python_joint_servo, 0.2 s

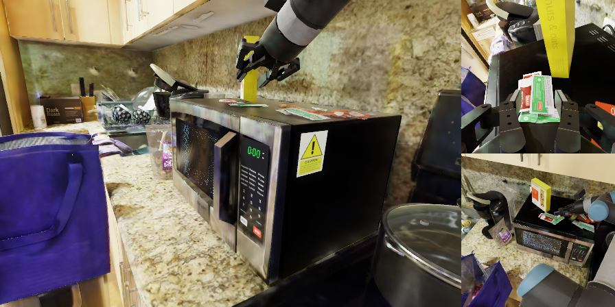R joints -210 -51 48 -71 -35 -94, 790 -71 353, 28 79 -54, 86 -46 -23, 44. Camera 323 -449 349, 70 66 -28, 69 -72 3
arm.servo_j([-3.671, -0.884, 0.833, -1.236, -0.603, -1.635])
arm.gripper.move(0.044)

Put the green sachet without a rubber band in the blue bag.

arm.servo_j([-3.668, -0.878, 0.821, -1.262, -0.621, -1.641])
